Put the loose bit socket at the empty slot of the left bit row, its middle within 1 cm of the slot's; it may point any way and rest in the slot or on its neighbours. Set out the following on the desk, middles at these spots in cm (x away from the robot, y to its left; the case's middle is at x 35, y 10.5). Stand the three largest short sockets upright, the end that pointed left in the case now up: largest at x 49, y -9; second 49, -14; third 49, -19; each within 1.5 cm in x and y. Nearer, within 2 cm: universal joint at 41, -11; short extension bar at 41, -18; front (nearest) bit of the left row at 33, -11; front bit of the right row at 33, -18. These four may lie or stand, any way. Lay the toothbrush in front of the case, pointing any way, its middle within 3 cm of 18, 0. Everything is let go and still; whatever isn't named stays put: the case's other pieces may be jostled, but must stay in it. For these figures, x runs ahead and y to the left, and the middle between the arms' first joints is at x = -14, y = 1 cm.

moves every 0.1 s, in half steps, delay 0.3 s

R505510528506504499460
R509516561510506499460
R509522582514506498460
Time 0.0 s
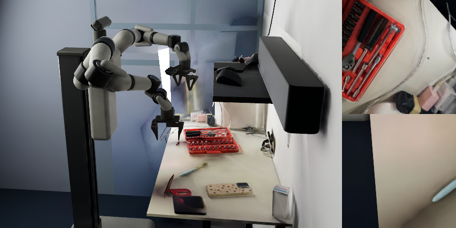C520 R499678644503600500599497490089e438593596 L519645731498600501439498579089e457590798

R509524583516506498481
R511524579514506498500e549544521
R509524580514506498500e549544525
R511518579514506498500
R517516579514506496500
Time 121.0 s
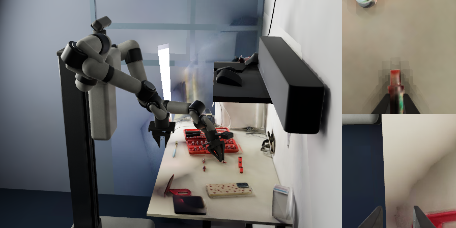C520 R493674619502599517599500489022e418576598 L560707652537584461427500432009e475653716

L496506502
L496506502
L498506502
L498506502
L498506504
L498506502
L498506502
L496506502
L496506502
L498504502
L498504502
L498504502
L498504502
L498504502
L498504500
L498504502
L498504502
L498504500
L498504500
L498504500
L498504500500500500521
L498504502500500500521
L498502502500500500517
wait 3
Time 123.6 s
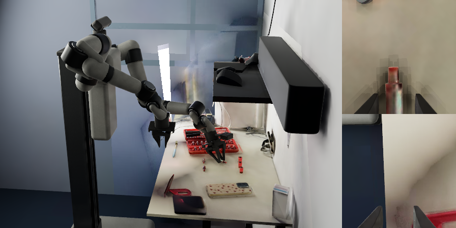C520 R493674619502599517599500489022e418576598 L559708652536585461427500431027e474653716

hold
L502478498
L500458498
L502436518502492500490
L504422540502484498490
L509448559504476496494
L506484570506472497500
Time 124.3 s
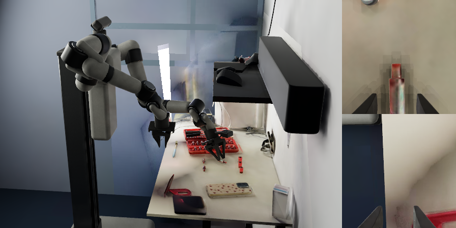C520 R493674619502599517599500489022e418576598 L559704654536585462428500430027e474654717

L495514563504476504500
L499510564504476502500
L503498568506472497500
L505498562504476498500
L498502559502476500500
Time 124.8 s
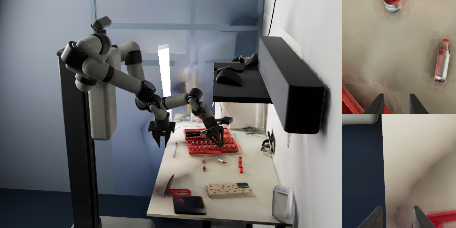C520 R493674619502599517599500489022e418576598 L560695667544585472443502418018e471658718

L501498568504472500500
L503498560504476500500
L502498556504476500500
L501496564504472500500
L501496560504476500500
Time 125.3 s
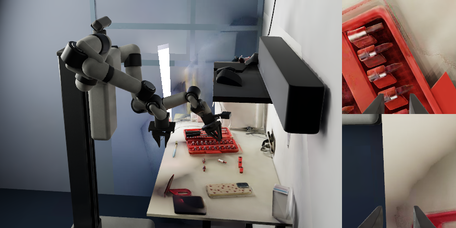C520 R493674619502599517599500489022e418576598 L561695685550585485463506407018e466662718

L500498556502476500500
L503496566504472500500
L503496560504476500500
L502496554502476498500
L503494564504472498500
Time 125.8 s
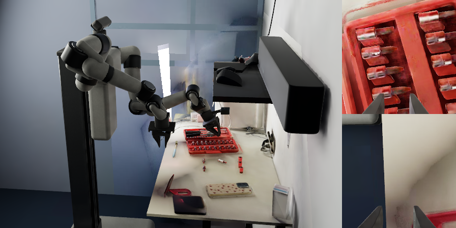C520 R493674619502599517599500489022e418576598 L562695700552585499484509402018e463663715

L503496560504476500500
L503494550502480498500
L505494550502478498500
L503496548504480498500
L504496534502484498500
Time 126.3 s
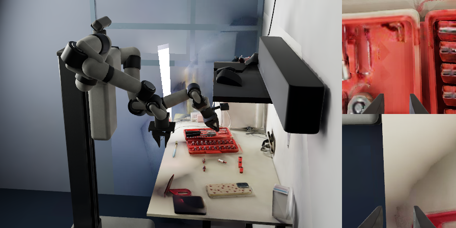C520 R493674619502599517599500489022e418576598 L562695715551585512505511401018e462662711

L502498518502492500500
L504504514502494500500
L507510511e502492486
L505512511502496500500e502492486
L504512500
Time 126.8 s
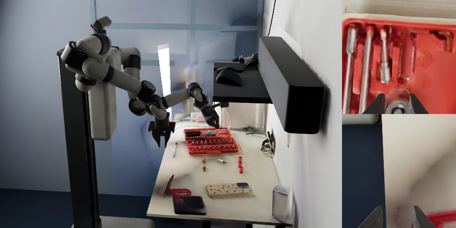C520 R493674619502599517599500489022e418576598 L563695724550585520517513402018e463661709

L504510500498498500500
L502512504
L504508502500498498500
L506506503
L502506502500498500500
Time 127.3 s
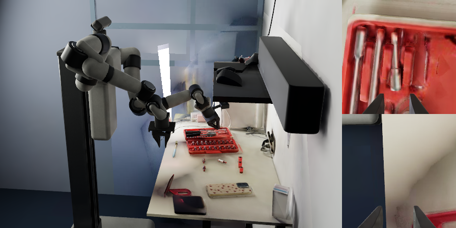C520 R493674619502599517599500489022e418576598 L564698727549584522520514403018e463660707

L502504500
L504498498
L502496498
L502496500
L504496498
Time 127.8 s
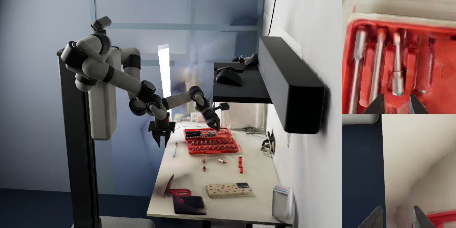C520 R493674619502599517599500489022e418576598 L564699728549584523521514403018e464660707

L502496498
L502496500
L504496500
L504496498
L502496500
L502496498
L502496498
L504496498
L504496498
L504496498
L502496498
L502496500
L504496498
L502496498
L502496498
L504496498
L504496498
L502496500
hold
L504496498
L510510501500498500500
L515522506500496500500
L515522504
L518508500
L516504498
L512506501
L506506501
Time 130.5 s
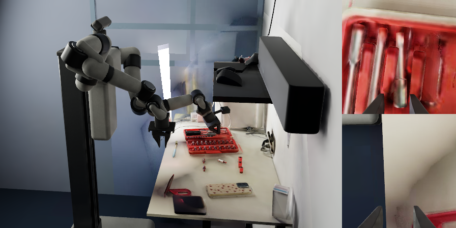C520 R493674619502599517599500489022e418576598 L565705730548585524522514404018e465659706

L502504500
L500504498498498500482
L500504498498498500482
L498504502500498500492
L498504502500500500492
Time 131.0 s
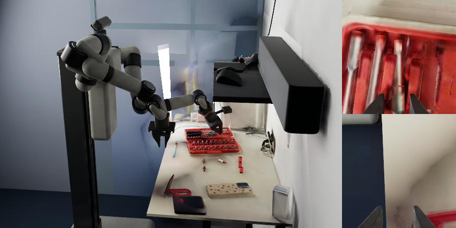C520 R493674619502599517599500489022e418576598 L568705730549584523522514403014e466657707

L498504502500500500492
L498488500
L496476500
L496442480500506500492
L500420462500514500492
L499448440498522498492
L497484436498526500492
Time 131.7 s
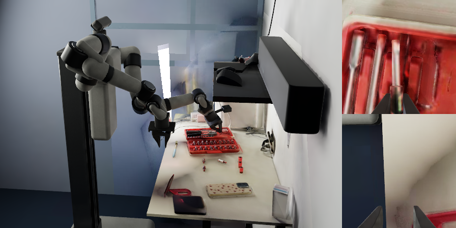C520 R493674619502599517599500489022e418576598 L567702729549584523522513403009e466658707

L491504441498524502492
L489510439498524502492
L488510429496526502492
L490508431496526502492
L491508435496526502492
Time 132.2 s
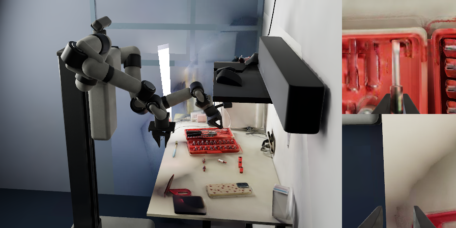C520 R493674619502599517599500489022e418576598 L566693715553584512503512401009e465660710

L490506431498526502492
L493500434498524502492
L497496432496526500492
L496498430498528500492
L495500432498526500492
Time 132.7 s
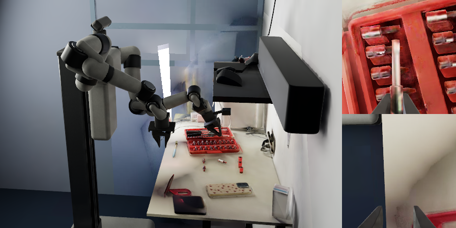C520 R493674619502599517599500489022e418576598 L563696697552586498481509402009e464662713

L495498432496524500492
L496496430496526500492
L496496430498526500492
L499494434498526498492
L496496428496528498492
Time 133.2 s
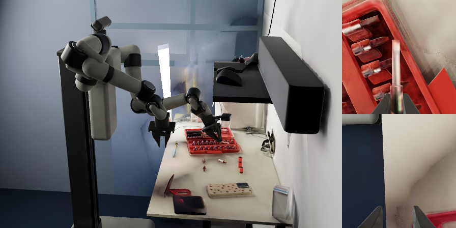C520 R493674619502599517599500489022e418576598 L561697681548586484460506409009e466661715

L497496432496526498492
L497498432498524498492
L496496428498526500492
L494494428496526500492
L498486426496526498492
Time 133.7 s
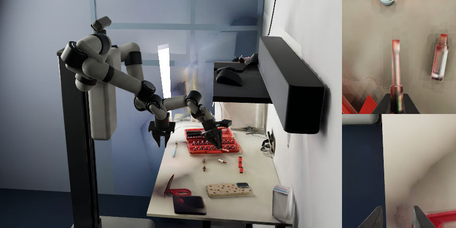C520 R493674619502599517599500489022e418576598 L559698664543586472441504420009e470657716

L495488422496528498492
L492490424494526501492
L498502444496518498492
L500514460498514498492
L497522470498510500492
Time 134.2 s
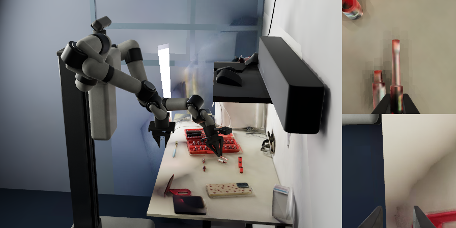C520 R493674619502599517599500489022e418576598 L557700648534586462424501435009e475651714

L502514478498508500492
L504506479498506498492
L504500479498506498492
L504496485
L505498491
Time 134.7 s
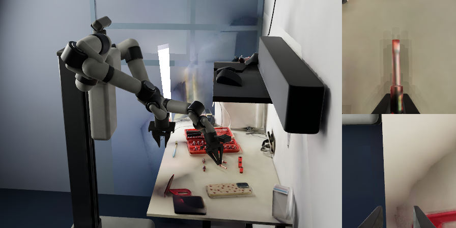C520 R493674619502599517599500489022e418576598 L555705640529586457418499443009e477648711

L505500493
L504504496
L504504498
L502508498
L502508500e509492505
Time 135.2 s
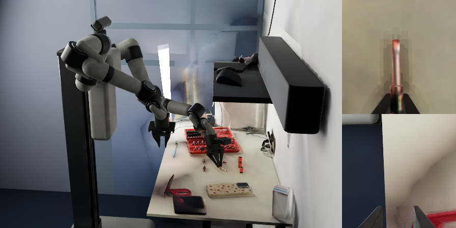C520 R493674619502599517599500489022e418576598 L556707638528585456416499445009e478646709

L502504502e509492505
L501506506
L500504504
L500506504
L500504504
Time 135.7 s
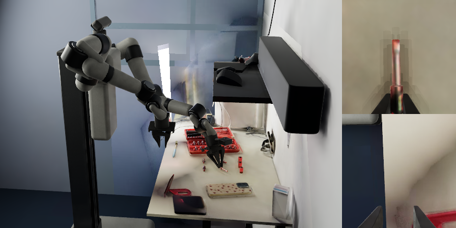C520 R493674619502599517599500489022e418576598 L556707637528585455416498445009e479645709

L500504504
L501504506
L501504506
L500504504
L500504504
L500504504
L500504504
L500504504
L500504504
L500504504
L500504504
L500504504
L500504504
L500504504502498500519
L500502504500498500519
L498500500500500500515
L500496496
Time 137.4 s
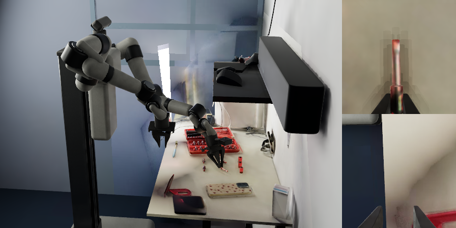C520 R493674619502599517599500489022e418576598 L556707637529585455416500445010e479645709

L499492492
L501492492
L501492492
L501476492
L499462492
L497432494
L494412497
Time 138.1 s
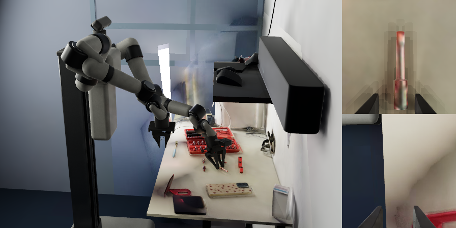C520 R493674619502599517599500489022e418576598 L556708638529585457417501445026e479645710

L489410509
L480420520
L471434531
L470440538
L482460518
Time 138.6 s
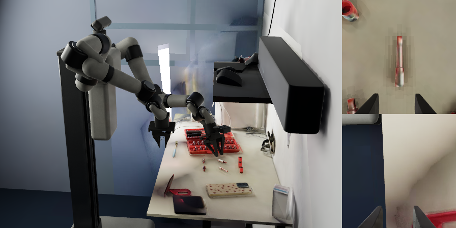C520 R493674619502599517599500489022e418576598 L554692640530585457417501444026e479647714

L494482501
L495492492
L495492490
L495492489
L495490489
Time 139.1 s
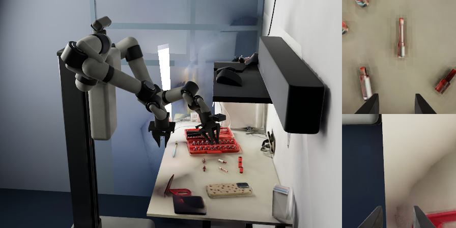C520 R493674619502599517599500489022e418576598 L550684647531585457417502444026e479649721

L495490489
L495490489
L495490490
L495490489
L497492492
L497492492
L497492492
L497492492
L497492492
L497492492
L497492494
L500494496
L500496496
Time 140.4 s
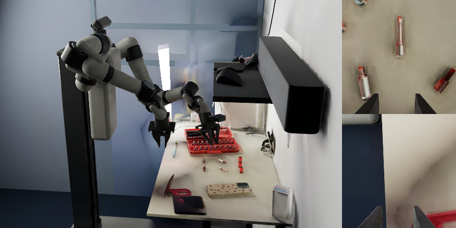C520 R493674619502599517599500489022e418576598 L550684647530585457417501444026e479649721

L500496498
L500496498
L500496496
L500496498
L500496498
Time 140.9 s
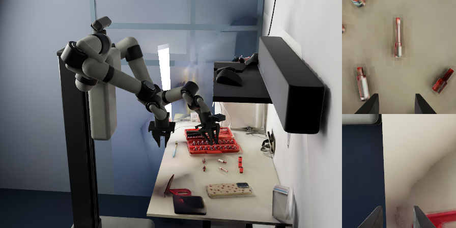C520 R493674619502599517599500489022e418576598 L550684646530585457417501444026e479649721

hold
hold
hold
hold
hold
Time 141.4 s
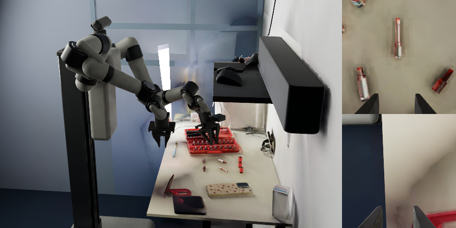C520 R493674619502599517599500489022e418576598 L550684646530585457417501445026e479649721

hold
hold
hold
hold
hold
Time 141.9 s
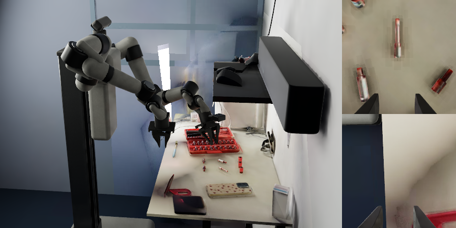C520 R493674619502599517599500489022e418576598 L550683646529585457417500445026e479649721

done
